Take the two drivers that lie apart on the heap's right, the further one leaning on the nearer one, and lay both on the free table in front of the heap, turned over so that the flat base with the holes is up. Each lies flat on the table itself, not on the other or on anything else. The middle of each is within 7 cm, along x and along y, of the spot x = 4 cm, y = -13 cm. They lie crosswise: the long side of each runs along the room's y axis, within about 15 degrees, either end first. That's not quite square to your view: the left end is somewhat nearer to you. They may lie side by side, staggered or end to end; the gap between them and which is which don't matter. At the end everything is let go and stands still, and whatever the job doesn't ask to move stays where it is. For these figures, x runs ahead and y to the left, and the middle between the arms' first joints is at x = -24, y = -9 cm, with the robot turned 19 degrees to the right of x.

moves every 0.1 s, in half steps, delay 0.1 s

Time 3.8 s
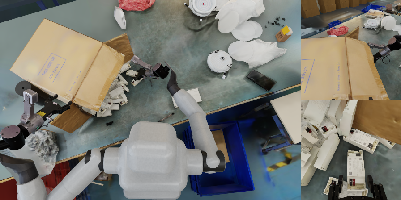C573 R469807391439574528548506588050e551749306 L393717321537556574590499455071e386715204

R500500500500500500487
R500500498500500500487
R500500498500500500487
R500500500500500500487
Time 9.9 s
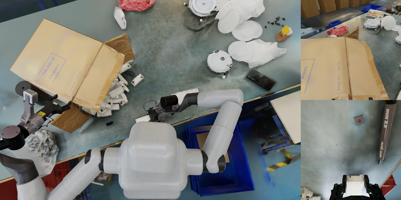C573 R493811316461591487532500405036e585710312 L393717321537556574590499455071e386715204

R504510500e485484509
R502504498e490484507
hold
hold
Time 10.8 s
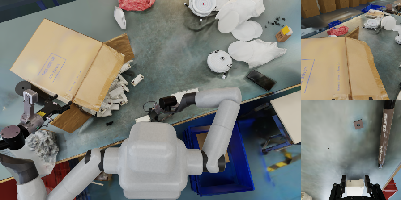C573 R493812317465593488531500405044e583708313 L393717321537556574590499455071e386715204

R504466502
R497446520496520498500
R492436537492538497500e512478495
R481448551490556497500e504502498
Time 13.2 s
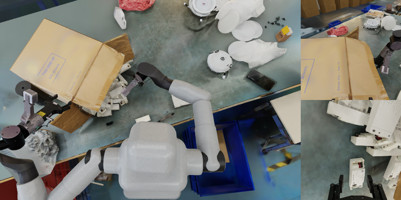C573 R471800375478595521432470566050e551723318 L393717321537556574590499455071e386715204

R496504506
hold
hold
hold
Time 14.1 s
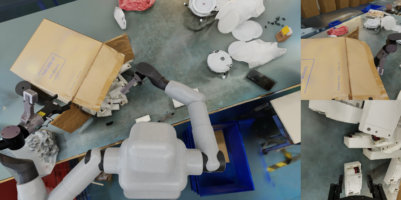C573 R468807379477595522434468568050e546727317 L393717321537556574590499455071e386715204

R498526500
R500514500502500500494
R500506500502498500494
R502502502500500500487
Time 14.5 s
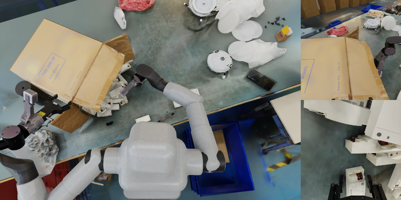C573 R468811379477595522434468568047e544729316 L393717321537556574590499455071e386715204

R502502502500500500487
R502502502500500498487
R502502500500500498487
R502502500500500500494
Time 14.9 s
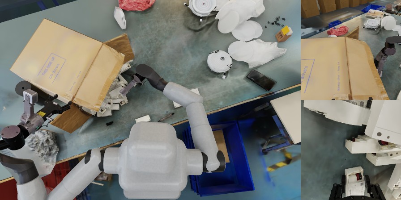C573 R468811379477595522434468568040e543729316 L393717321537556574590499455071e386715204

R502502500500500500494
R517504485497502490494
R532504470493502480504
R549508453488502469500
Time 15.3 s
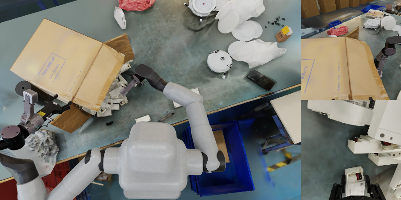C573 R470811377481596521433472569039e543728316 L393717321537556574590499455071e386715204

R559512444486502463500
R551510447488500467500
R543508453488500471500
R525504476495500484514
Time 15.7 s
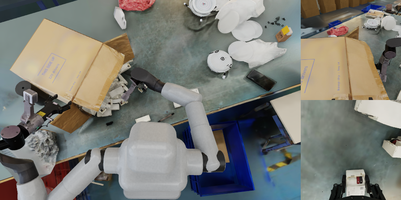C573 R480813366504599512430495571037e542726317 L393717321537556574590499455071e386715204

R506502496500500496508
R502500504500500500487e496480504
R502498504500500500487e494476506
R504494508504498498487
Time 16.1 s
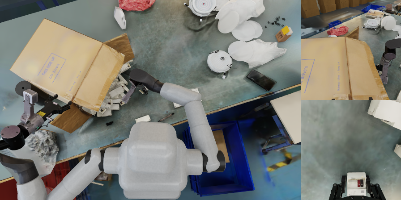C573 R482814364508599509430499572038e541724317 L393717321537556574590499455071e386715204

R500496504502500498487
R500480502500500500494
R500460500500500500494
R499440478495506520494
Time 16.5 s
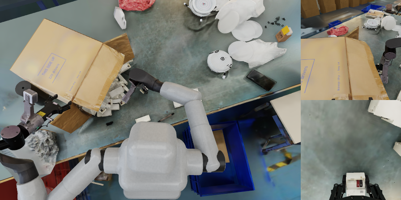C573 R482811364509599509430499571036e543721318 L393717321537556574590499455071e386715204

R497430456488512539504e611460513
R498434442481516551500e634478500
R496440436479516555500
R485454429474518560500
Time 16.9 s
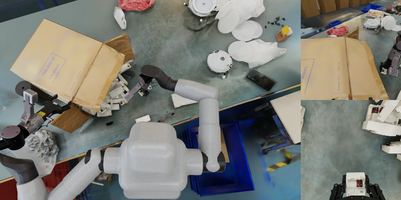C573 R480799354480598499438488578037e562718318 L393717321537556574590499455071e386715204

R477464427470518560500
R468476430466516558500
R464484432465516556500
R456492435463514554500
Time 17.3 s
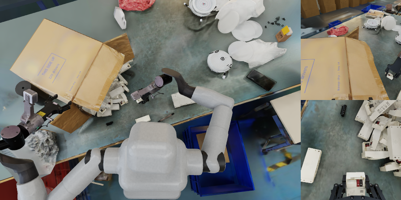C573 R473791339440578484455483588037e581729310 L393717321537556574590499455071e386715204

R450498433461512555500
R442506438459510555500e490598442
R440514440457508553500e468600442
R455528455466506540500
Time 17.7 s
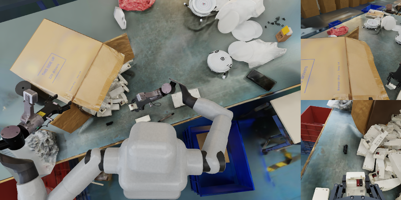C573 R462789326413541473466492594037e583746299 L393717321537556574590499455071e386715204

R474542472478504525500
R489526489489502511500
R496510496
hold
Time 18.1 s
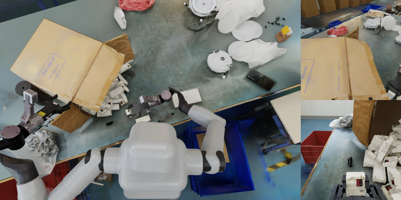C573 R457794321407523470469500595037e578755293 L393717321537556574590499455071e386715204

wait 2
R514502505500500500508
R531506510
R549512519
R558514522
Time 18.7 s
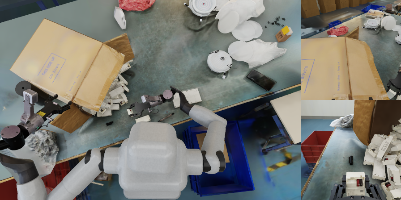C573 R461794322408523469468500595037e580755293 L393717321537556574590499455071e386715204

R562516524
R562514524
R562518522500502496500
R560520522501502492500
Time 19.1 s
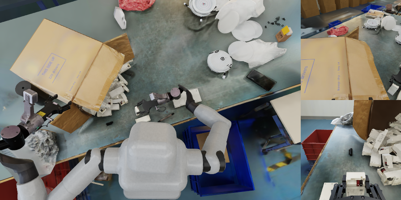C573 R473797326407522469469500595036e584753292 L393717321537556574590499455071e386715204

R555524521505500484500
R553528519509500477500
R547530517512500469500
R543532513514500461500
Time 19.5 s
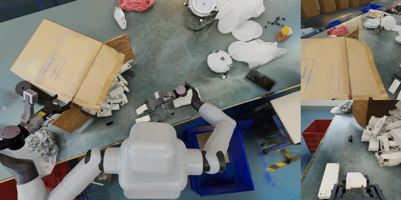C573 R483801330411535471469500595036e589750292 L393717321537556574590499455071e386715204

R535530512513500459500
R529530510514500461500
R522526507514500465500
R518524505512500467500
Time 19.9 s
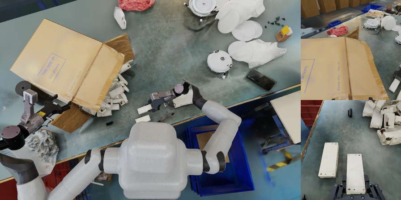C573 R489808332425561476469500595036e593744294 L393717321537556574590499455071e386715204

R514518503508498473500
R510518503507498480500
R506512502503500490500
R502506500e500506496
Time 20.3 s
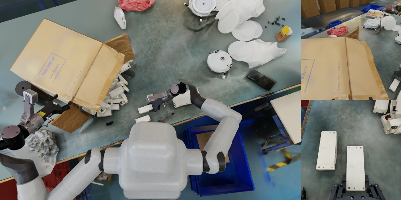C573 R492811333436574479469500595036e592741297 L393717321537556574590499455071e386715204

R502504500
R502504498
R502504498
R502504500
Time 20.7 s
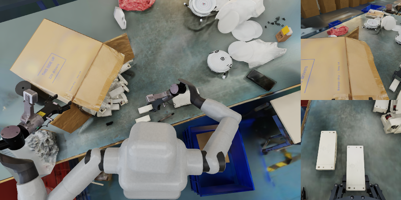C573 R492811333436574479469500595036e592741296 L393717321537556574590499455071e386715204

R502504500
R502504500
R502504500
R502504500
R502504498
R502504498502500498514
R502502500502500498514
R506478502500500500510
R512456503
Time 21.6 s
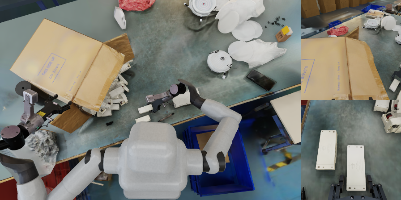C573 R492811333437575479469500595049e593741296 L393717321537556574590499455071e386715204

R529434512
R545426519
R564426528502500500509
R572428530502500500509
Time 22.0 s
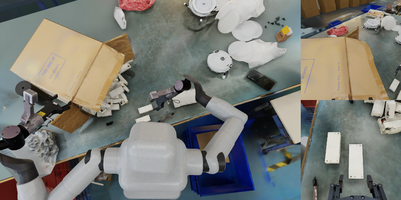C573 R499799334437574479469501595051e598736295 L393717321537556574590499455071e386715204

R558446524502502500508
R539462518
R518480507
R506490506
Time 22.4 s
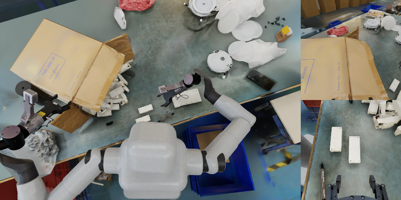C573 R509790338437575479469500595060e603730293 L393717321537556574590499455071e386715204

hold
hold
hold
hold
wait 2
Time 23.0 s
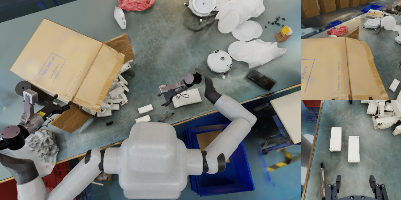C573 R509789338437575479469500595060e603730293 L393717321537556574590499455071e386715204

hold
hold
hold
hold
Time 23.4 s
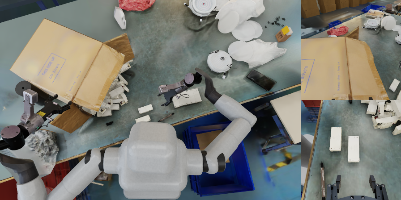C573 R509789339437575480469500595060e604730293 L393717321537556574590499455071e386715204

hold
hold
hold
hold
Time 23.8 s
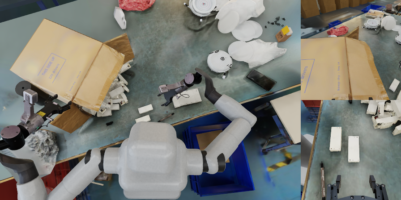C573 R509789339437575480469500595060e604730293 L393717321537556574590499455071e386715204

done
